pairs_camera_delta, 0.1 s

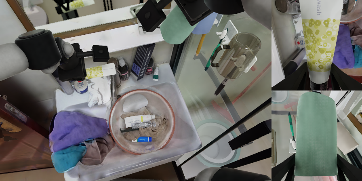R 124 -183 418, 28 0 96, -50 -85 15, 56. L -175 -53 603, 6 30 95, 21 93 -31, 35. Camera 954, -1 -48 -88

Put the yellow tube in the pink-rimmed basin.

R: position x=-9 y=+6 z=+6 rotation rx=+2.8 ry=-6.3 rz=+1.7 grip=-41 | L: position x=+29 y=+19 z=+11 rotation rx=-1.3 ry=+2.2 rz=+0.8 grip=-35
